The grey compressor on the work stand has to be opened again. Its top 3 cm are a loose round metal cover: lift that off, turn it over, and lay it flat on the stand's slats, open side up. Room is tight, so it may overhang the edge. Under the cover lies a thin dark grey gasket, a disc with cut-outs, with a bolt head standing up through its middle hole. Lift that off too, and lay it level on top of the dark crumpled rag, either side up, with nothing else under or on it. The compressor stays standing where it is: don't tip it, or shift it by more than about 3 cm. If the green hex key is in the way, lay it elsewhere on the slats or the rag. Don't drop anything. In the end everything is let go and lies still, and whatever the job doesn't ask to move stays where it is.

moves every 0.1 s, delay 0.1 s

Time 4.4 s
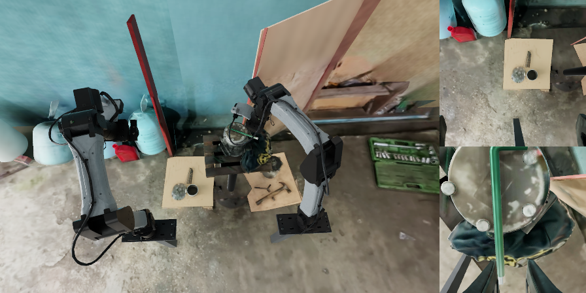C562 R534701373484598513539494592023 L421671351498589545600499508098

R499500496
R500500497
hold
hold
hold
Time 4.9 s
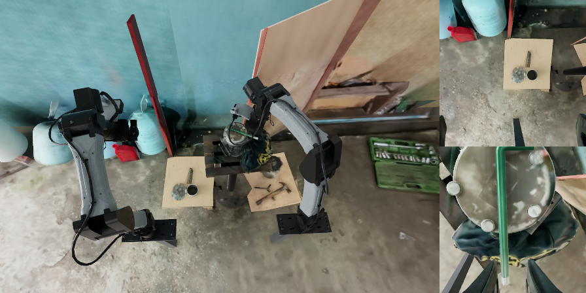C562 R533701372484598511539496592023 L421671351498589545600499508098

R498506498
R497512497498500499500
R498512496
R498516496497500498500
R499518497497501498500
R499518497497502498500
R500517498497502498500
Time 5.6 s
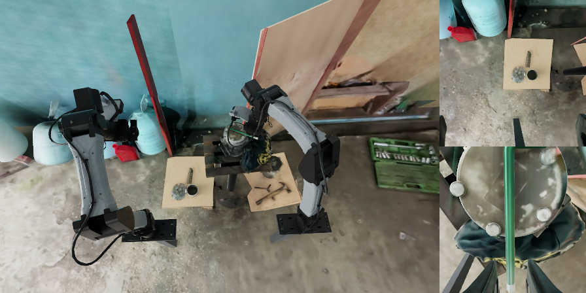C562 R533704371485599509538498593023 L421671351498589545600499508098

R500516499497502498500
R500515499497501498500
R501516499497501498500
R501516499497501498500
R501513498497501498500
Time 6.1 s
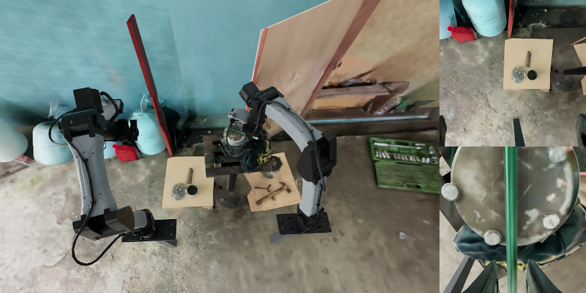C562 R532708371486599506538499593023 L421671351498589545600499508098

R501510498
R501507498
R501506498
R501505498
R501505498
R501505498
R501505499
R501505499
R501505499
R501505499
R501505499
R501505499
R501506498499501499491
R501507498499501499491
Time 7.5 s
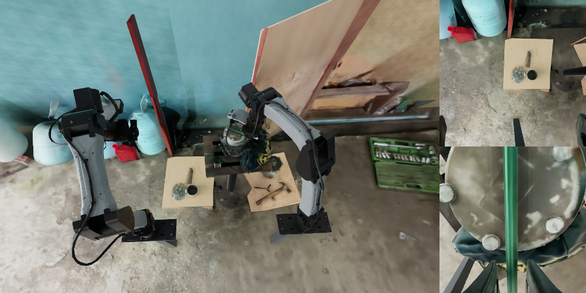C562 R532709371487599505538500593021 L421671351498589545600499508098

R501507498499501499495
R501505499
R501504499
R501504499
R501504499
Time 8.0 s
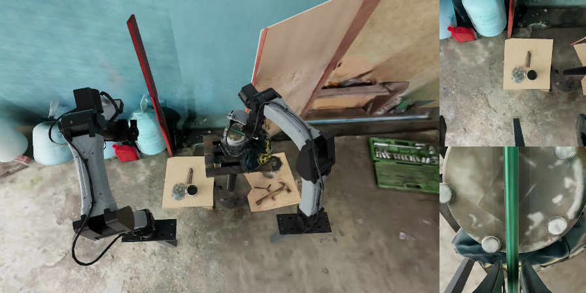C562 R532710371487599505538501592014 L421671351498589545600499508098

R501504498
R501504498
R501504498
R501503498
R501503499
R501503498
R501503499
R501503499
R501503499499501499495
R501503499499501499495
R501503499
R501502499
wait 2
R501501499500501500490
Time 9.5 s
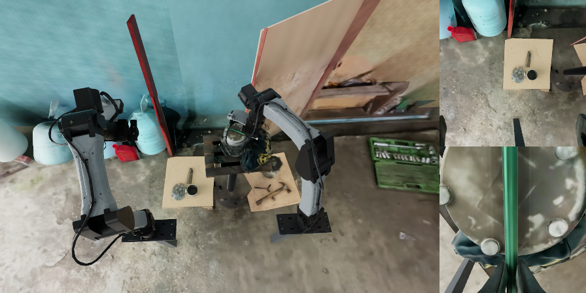C562 R532711371488599504539501592010 L421671351498589545600499508098

R501501499500501500490
R501501499500501499492
R501501499500500499492
R501501499500500499492
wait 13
R501496499
R501491499500500501493
R501482499501500502493
R501474499502500502493
R497463496505498502493
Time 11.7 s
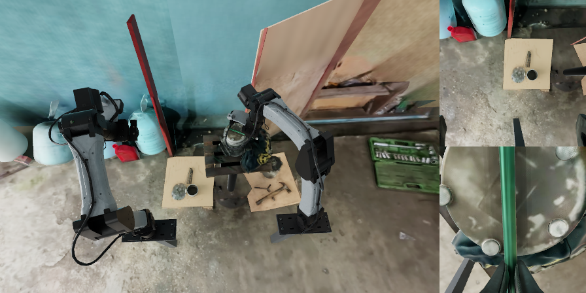C562 R532710371488599504539501592008 L421671351498589545600499508098

R492454494508495504493
R483461482509489503493
R478469472510484502493
R481475474510484502493
R481481473510482502493
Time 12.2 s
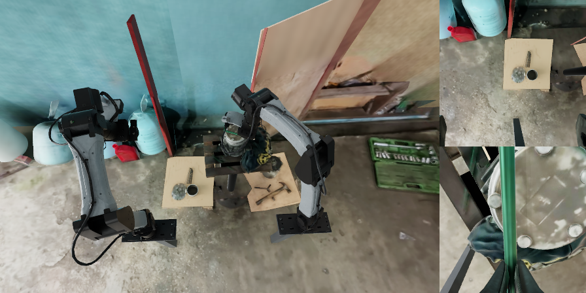C562 R526703364489599507528497596008 L421671351498589545600499508098

R479486476511482502493
R482487482511484502493
R478492481511483503493
R477496482512483504493
R479499483511484504493
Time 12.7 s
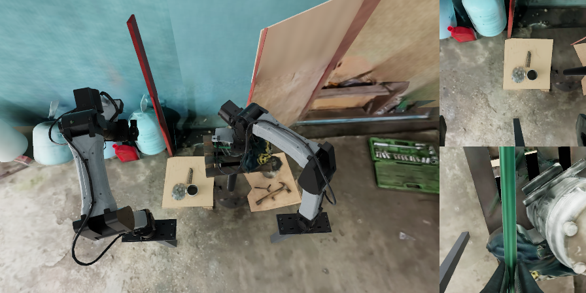C562 R519706351491599509506491599008 L421671351498589545600499508098

R481507489510487505493
R484514497510491506493
R486521501509493506493
R487509506508495507493
R485508509508496509493
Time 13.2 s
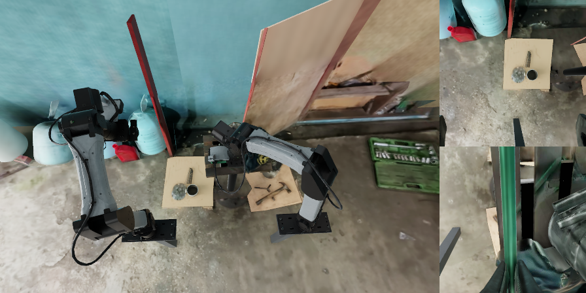C562 R516719344493599511491488599008 L421671351498589545600499508098

R485512511507498509493
R489523510506498507493
R489514509506498507493
R487517511506498507493
R486520511505498507493
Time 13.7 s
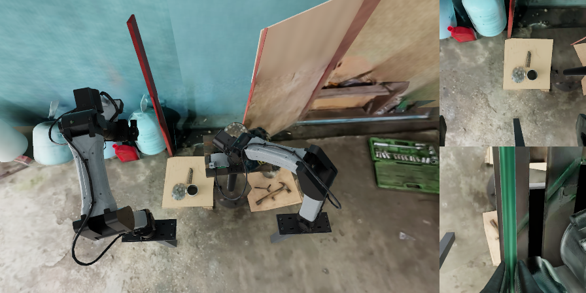C562 R516730343491599514490485598008 L421671351498589545600499508098

R487522510504499506493
R488522509504499505493
R487517510504499505493
R487512510504499505493
R488505509504499505493
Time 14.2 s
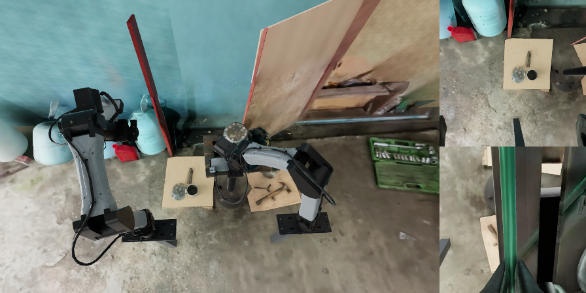C562 R516741344489598515490484598008 L421671351498589545600499508098

R489504508503499504493
R490503507503499504493
R491504507503499504493
R493504506502499503493
R492504506502499503493
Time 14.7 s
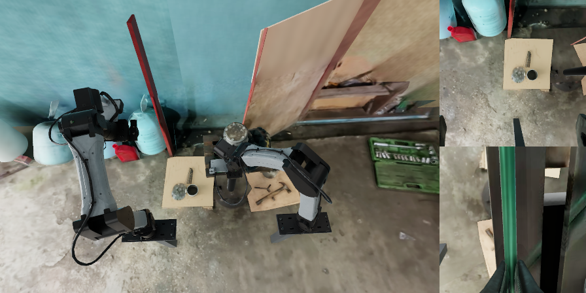C562 R515745344488598516491483598008 L421671351498589545600499508098

R491504507502499503493
R492504506502499503493
R493501506502499503493
R493498506502499502493
R494498505
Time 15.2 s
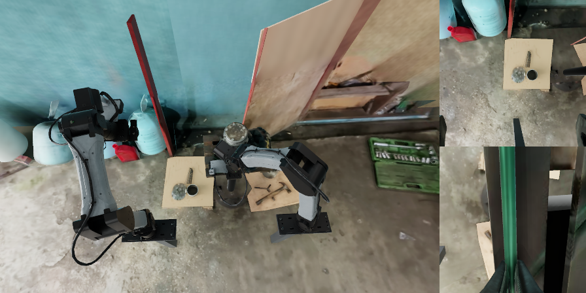C562 R514747345487598517491482598008 L421671351498589545600499508098

R494498505
R494498505
R494498505
R495498505
R495498505
R495498504
R496498504
R496498504
R496498504
R496498504
R496498503
R496498503
R497498503
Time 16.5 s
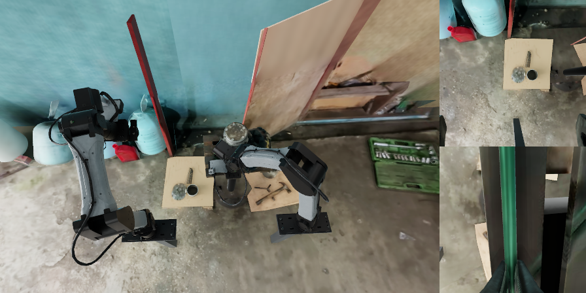C562 R513747345486598517490481598008 L421671351498589545600499508098

R498498502
R498498502
R498498502
R498498502
R498498502
R498498502
R498498502
R498498502
R498498501
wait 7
R499499501500500501514
R500499500500500501510
R500499500500500501508
hold
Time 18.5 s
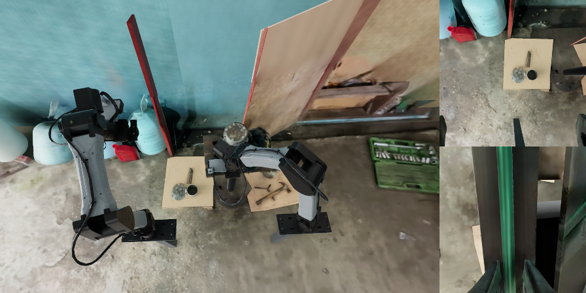C562 R512747346485597519490480597018 L421671351498589545600499508098

R502500498
R502500498
R502491498
R502482498
R502464498499501500500
R501448498499503501500
R502435498498511504511
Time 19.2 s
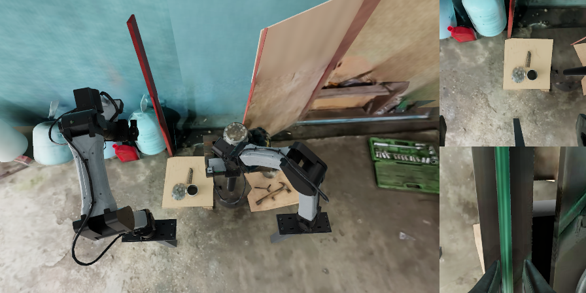C562 R512743347486597518490480598018 L421671351498589545600499508098

R505432496497519505511
R509437493494525505516
R512442491493527504510
R513445491492529504515
R513445491492530504510
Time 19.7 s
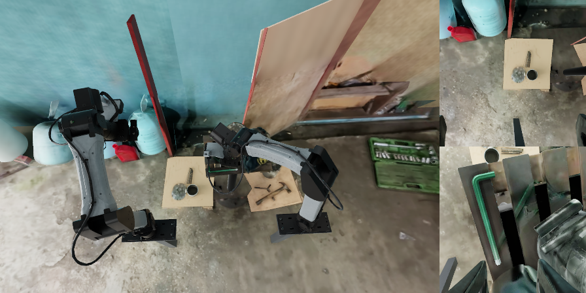C562 R509719348482596521512481597040 L421671351498589545600499508098

R514446497492530505517
R517447503492530505513
R521459515493528504523
R524473525493525503517
R523487527492521501509
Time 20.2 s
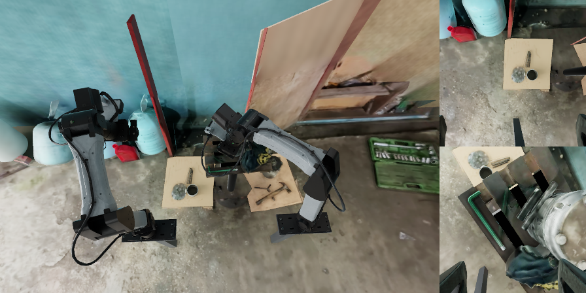C562 R510696353478595524545488588071 L421671351498589545600499508098

R521500530492517499515
R518503532493513500515
R517503534494511500508
R513502525495508501500
R509509519495506499508
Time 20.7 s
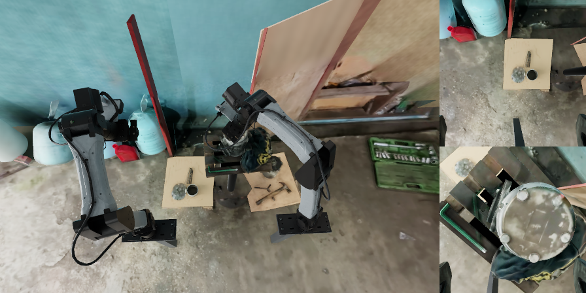C562 R517694369481595523563493577089 L421671351498589545600499508098

R506516513493504498508
R504519513493503497505
R505518513494503497500
R506513508495503498500
R504510503496501498500
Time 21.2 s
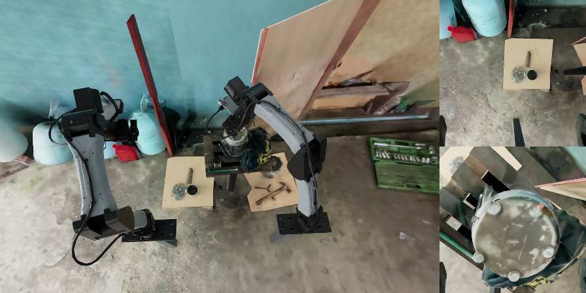C562 R519699376484597519567496574097 L421671351498589545600499508098

R503509500496501498500
R502510499496500498500
R502512499496500498500
R502512499496500498500
R502513500496501498500
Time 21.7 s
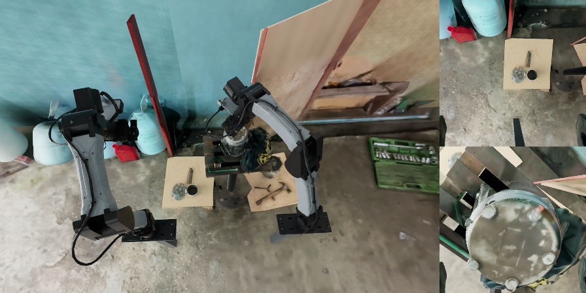C562 R519702377486598516568497574097 L421671351498589545600499508098

R502512500496501498500
R502509499497501498500
R503506499
R503503499
R503502499
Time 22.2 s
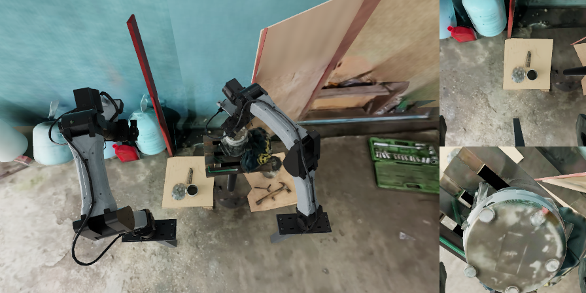C562 R518705377487598514568498574097 L421671351498589545600499508098

R503502499
R503502499
R503503499
R503502499
R503502499
R503502499
R503502499
R503502499
R502502499
R502502500
R501502500
R501502500
hold
R501502500
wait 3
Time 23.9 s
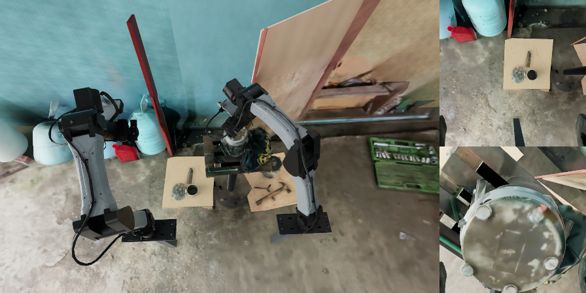C562 R519705377488598513568498573097 L421671351498589545600499508098

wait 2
R499505501498500499500
R500511503497500499500
R500515504497500498500
R501515502497500498500
R500511501
R499509500498499498500
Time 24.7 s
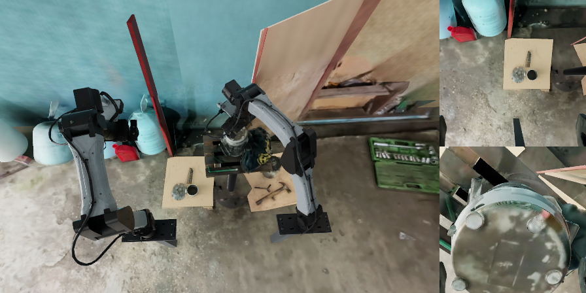C562 R519710378490599510568500573097 L421671351498589545600499508098

R499509500
R499511500
R499510500498499498500
R500510500
R500509500
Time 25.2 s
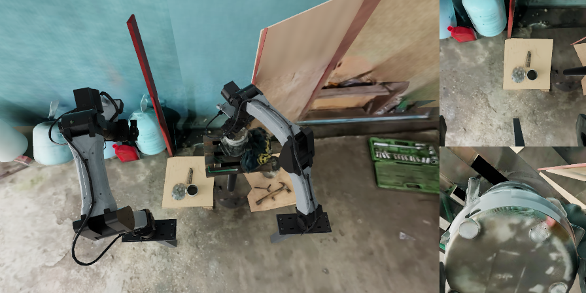C562 R519713378492599508568500573097 L421671351498589545600499508098

R499505500
hold
hold
hold
R500501500500499500460
R500501500500499500460
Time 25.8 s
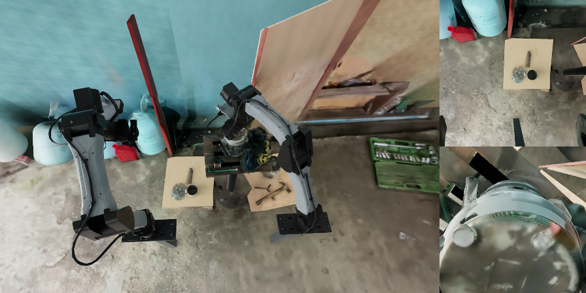C562 R519714378493600507568500573096 L421671351498589545600499508098

R500501499500499500460
R500501499500499500460
R500501499500499499460
R500493499501499501490 L513507503500502492493
R500484499503499502490 L526513506500503484493
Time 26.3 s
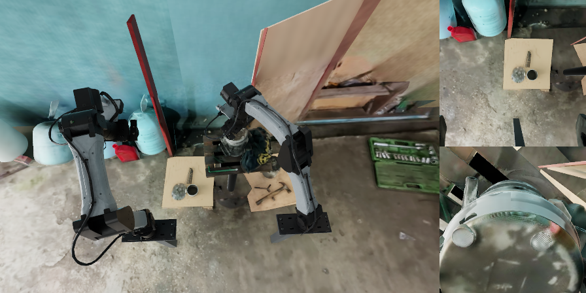C562 R519714378493600507568500573095 L421671351498589545600498508097

R499469500505499505490 L534518508500504479488
R498454500507499508490 L538516510501505477491
R498449500508499509490 L533510510502504480495
R496440497508497516490 L535509511503504478491
R497434492507496522490 L539511512503504475492
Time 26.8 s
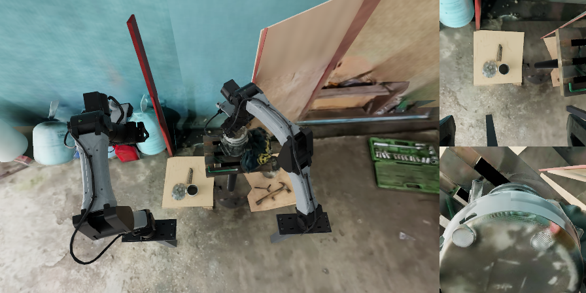C562 R518710378490599508568501573095 L431678353519589541597477504082

R495432489505494528490 L544514512502505473488
R493434487504493531490 L546512513503505471492
R489446486503492533490 L547510514504505471488
R485456486503491533490 L546509514504505470491
R483464486504491534490 L546507514505505470487
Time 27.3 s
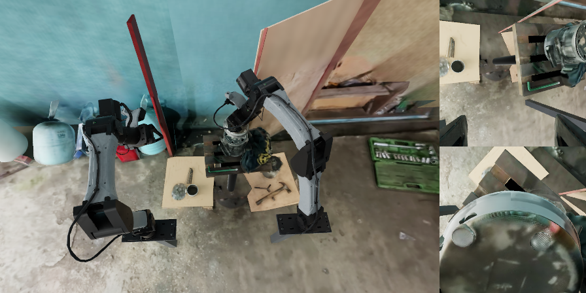C562 R519695375463593507564520575095 L446687355547580536586449501064

R481465489506491536490 L546506515505505470492
R480465491509492538490 L546505515505505470488
R479463493511492539490 L546504515505505469492
R478462494513492540490 L543503516505505470488
R477460495514492540490 L541503516504505470492
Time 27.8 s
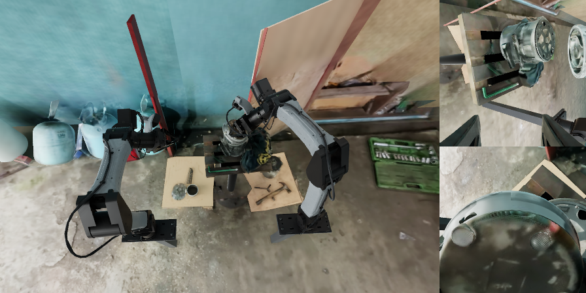C562 R518697369436577501551541575095 L462695358573560533564423499045

R478459495514493541490 L537500516504505473491
R479457495514493541490 L533499514505505475494
R481455495514493539490 L529495513505505478493
R482452496514492538490 L527494512505504479500
R484450496515492536490 L525492511505504481495
